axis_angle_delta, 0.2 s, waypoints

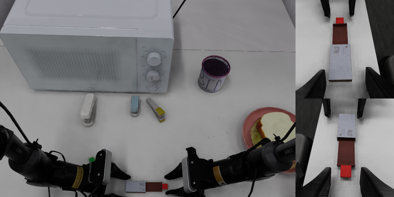R 196 -69 23, -2 76 -65, 100 2 0, 35. L 188 52 17, 0 -79 -61, -100 -1 2, 49. Camera 5 6 708, 56 -1 -83, 1 -100 2

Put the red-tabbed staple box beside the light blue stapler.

right position: 0.0 0.7 -0.9; rotation: -0.90 -0.28 -0.33 1.0; gripper: 3.5
left position: 0.6 -0.9 -0.4; rotation: -0.34 -0.75 0.56 1.2; gripper: 5.0
